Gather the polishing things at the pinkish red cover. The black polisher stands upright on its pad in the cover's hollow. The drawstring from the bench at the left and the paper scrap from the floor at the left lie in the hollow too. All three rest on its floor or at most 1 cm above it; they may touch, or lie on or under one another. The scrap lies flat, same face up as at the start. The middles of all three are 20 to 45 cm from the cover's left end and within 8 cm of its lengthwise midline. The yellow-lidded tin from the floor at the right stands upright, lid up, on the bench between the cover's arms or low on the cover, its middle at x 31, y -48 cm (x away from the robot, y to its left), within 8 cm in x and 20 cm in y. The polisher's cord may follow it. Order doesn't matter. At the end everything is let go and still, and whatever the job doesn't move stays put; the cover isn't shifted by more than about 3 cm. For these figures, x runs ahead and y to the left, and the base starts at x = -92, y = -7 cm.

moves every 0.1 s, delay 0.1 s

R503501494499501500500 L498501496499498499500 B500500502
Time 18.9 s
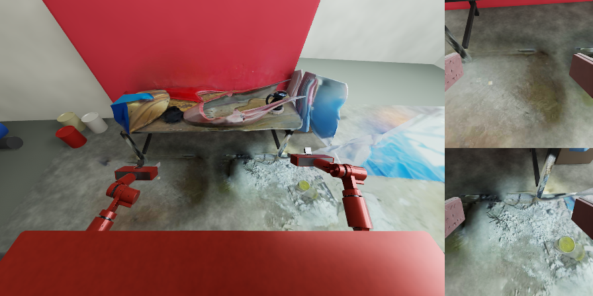C553 R606677370503569572600499497094e607635246 L397686361497565576600504500094e396637234 E500552

R507504487499503501500 L495502492499497499500
R510507480498504502500 L493504488499495498500
R512508475497505502500 L492505484498494497500
R517511464495507502500 L489508478497491496500
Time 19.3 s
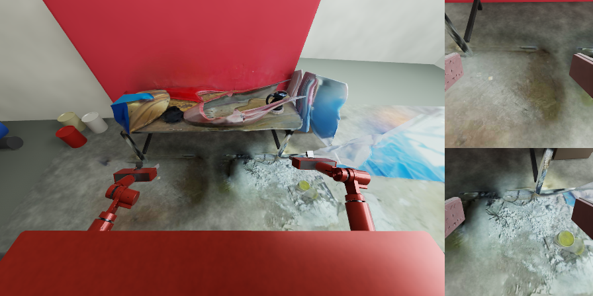C553 R608679362504571570600501493094e607636240 L395687357495567574600500506094e399637231 E500552

R521513455495509503500 L485511472496488495500
R523515450494510503500 L482515466494485494500
R524517447493510503500 L480515462494483493500
R525516447494510503500 L480516461494482492500
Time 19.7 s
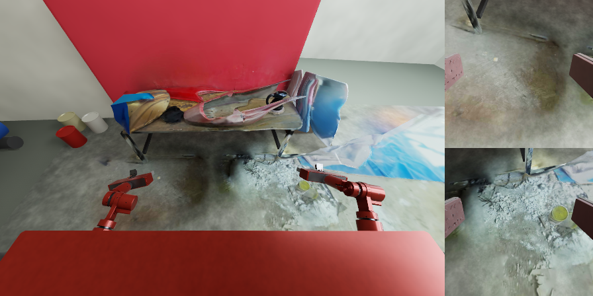C553 R617685342510577563598504480094e608636226 L388693343486574566595492529094e404637225 E500552

R525515447494510504500 L479516460493482491500e507498484
R524516446493511504500 L479515461493482491500e501498486
R525516446493511503500 L478516460493482492500
R525516445494511503500 L480515461493481492500
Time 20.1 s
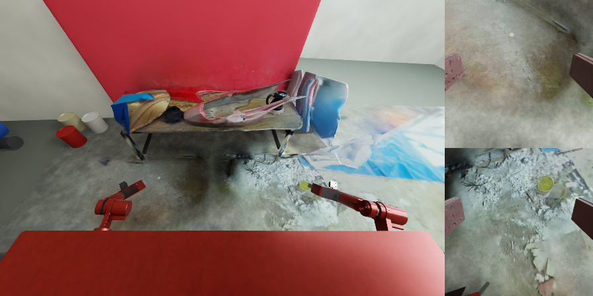C553 R627691319515583553593506465094e609633211 L379701327480582553582484555094e408636220 E500552

R525516445494511504500 L480515462493481492500
R524516445493511504500 L480515463493482492500e493499492
R525515446493511503500 L480514463493481492500e487499492
R525516445493510503500 L480514463494482492500
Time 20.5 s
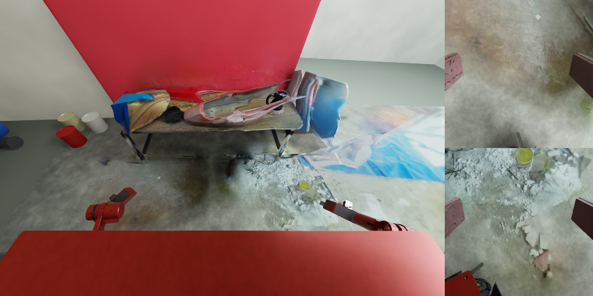C553 R638699293517589541585507448094e609627195 L370708309479591536556481580094e409636218 E500552

R524515446494511503500 L480514463494482492500
R525515445494511503500 L479515461493481491500
R525515445493511504500 L480515462493481491500
R525515445493511504500 L479515461493481492500
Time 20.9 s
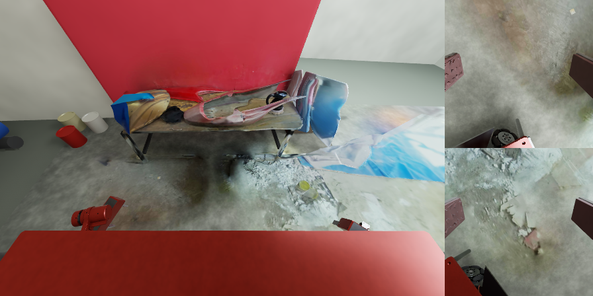C553 R646704273518593531577507437094e610621186 L363715294484596522532484593094e405636217 E500552

R524515446494511503500 L479514461493482492500e485499498
R524514446494510503500 L479514462493483492500e482499498
R524514446494510503500 L478514462494483493500
R524514448494510503500 L481513465495485494500
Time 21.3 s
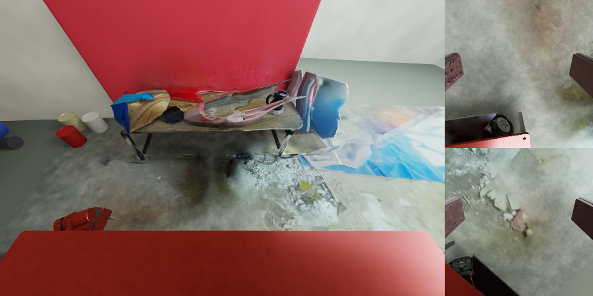C553 R657711247516597519565504424094e612615178 L353722276493600507501493600094e399635218 E500552

R522513450494510503500 L483512469495487494500
R518510460495508502500 L487509476496490496500
R514507469497505501500 L489505483497493498500
R511506477498504501500 L492504487498495498500
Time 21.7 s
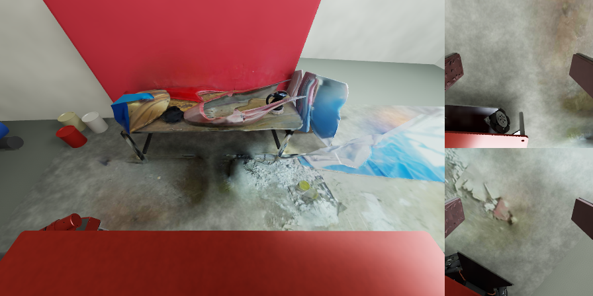C553 R663715233515598512558501418094e614612175 L349726268499600501487499599094e395635218 E500552

R509504482498504501500 L493503489499497498500
R505502490 L495501493
R502501497 L498500497
R501500499 L499500498
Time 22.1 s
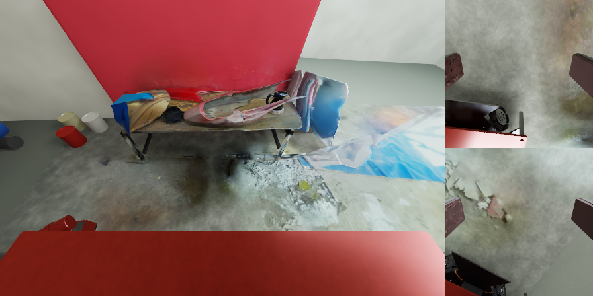C553 R665716229514599510555500416094e615611175 L347727266501600500483500599094e393635219 E500552

R502500498 L498499498
R502500498 L498499498
R501500498 L498500499
L499500499
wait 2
B505500500
B510500500
B515499500
B517499500
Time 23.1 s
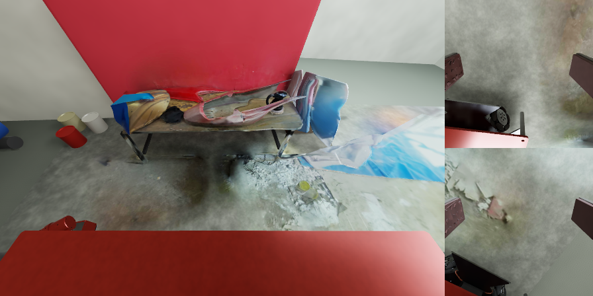C553 R665716229514599510555500416094e615611175 L347727265501600500484500599094e393635218 E500552

B518499500
B518499501
B518499501
B518499501
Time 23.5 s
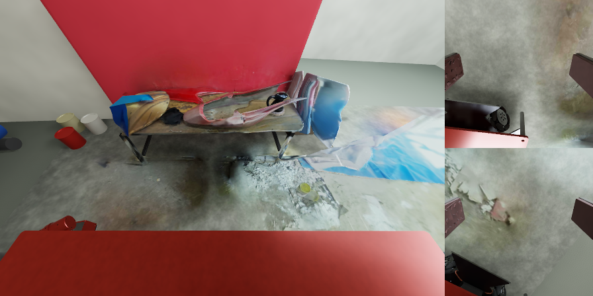C553 R665716229514599510555500416094e615611175 L347727265501600500484500599094e393635218 E500552

B518499501
B518499500
B519499500
B519499501
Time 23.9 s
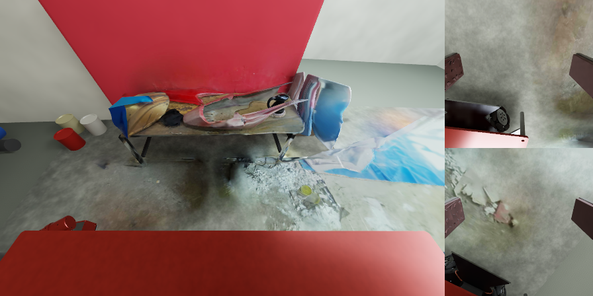C553 R665716229514599510555500416094e615611175 L347727265501600500484500599094e393635218 E500552

B519499501
B518499501
B518499500
B518499500
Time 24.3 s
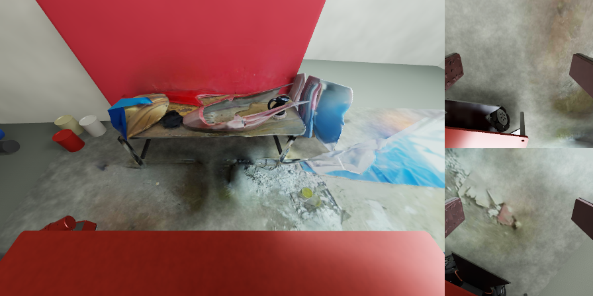C553 R665716229514599510555500416094e615611175 L347727265501600500484500599094e393635218 E500552

B518499501
B518499501
B518499501
B518499501
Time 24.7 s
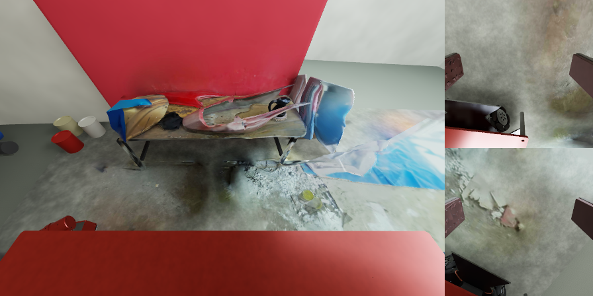C553 R665716229514599510555500416094e615611175 L347727265501600500484500599094e393635218 E500552

B518499501
B518499501
B518499500
B518499500
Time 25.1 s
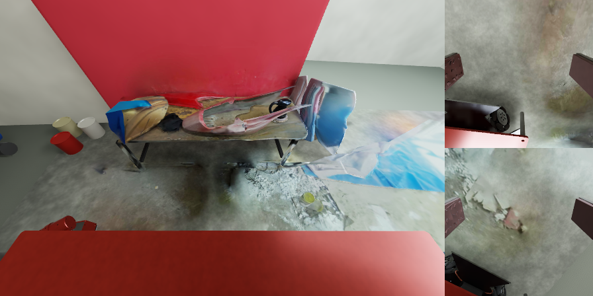C553 R665716229514599510555500416094e615611175 L347727265501600500484500599094e393635218 E500552

B519498501
B519498501
B519498501
B518499501
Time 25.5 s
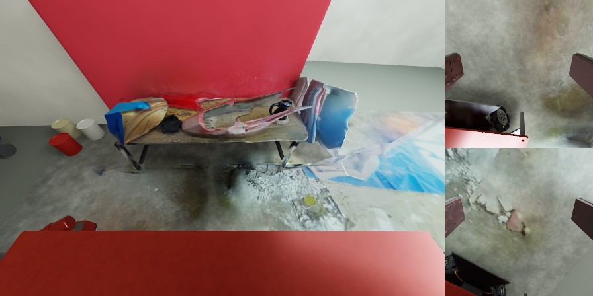C553 R665716229514599510555500416094e615611175 L347727265501600500484500599094e393635218 E500552

B518499500
B518499500
B518499501
B518499501
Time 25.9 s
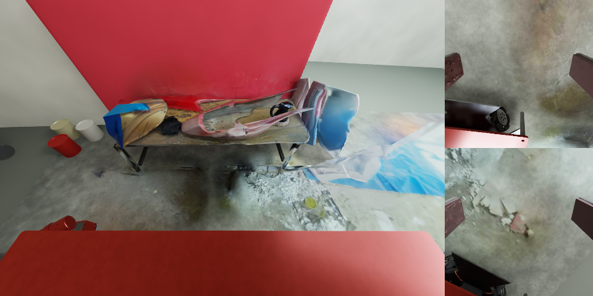C553 R665716229514599510555500416094e615611175 L347727265501600500484500599094e393635218 E500552

B518499501
B518499501
B518499500
B518499500
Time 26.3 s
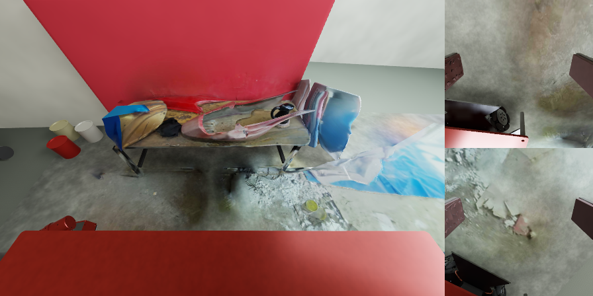C553 R665716229514599510555500416094e615611175 L347727265501600500484500599094e393635218 E500552

B518499501
B518499501
B519499501
B519499500
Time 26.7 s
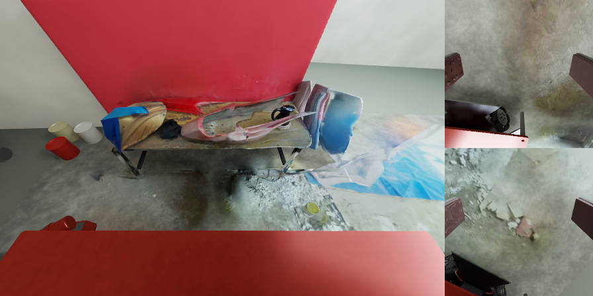C553 R665716229514599510555500416094e615611175 L347727265501600500484500599094e393635218 E500552

B519499500
B518499500
B518499501
B518499501
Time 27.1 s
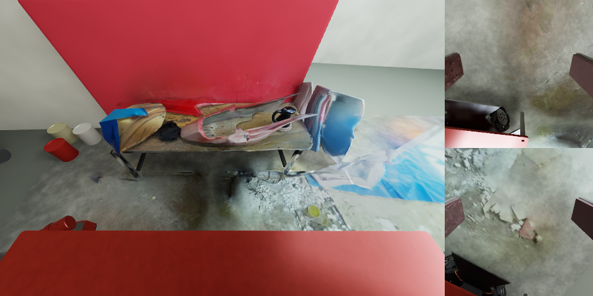C553 R665716229514599510555500416094e615611175 L347727265501600500484500599094e393635218 E500552

B518499501
B518499501
B518499500
B518499500
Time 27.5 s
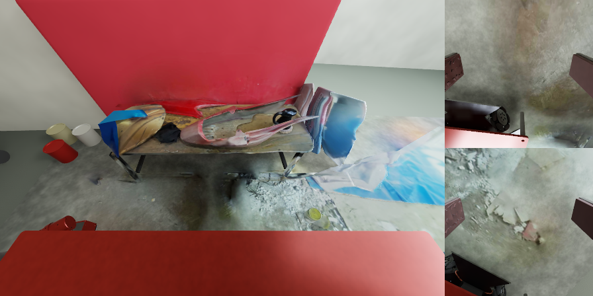C553 R665716229514599510555500416094e615611175 L347727265501600500484500599094e393635218 E500552

B518499501
B519499501
B519498501
B519498501
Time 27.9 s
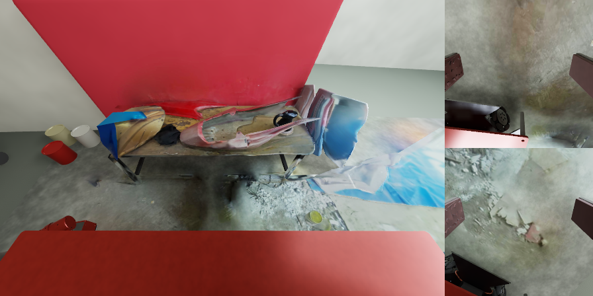C553 R665716229514599510555500416094e615611175 L347727265501600500484500599094e393635218 E500552

B518499500
B518499500
B518499501
B518499501
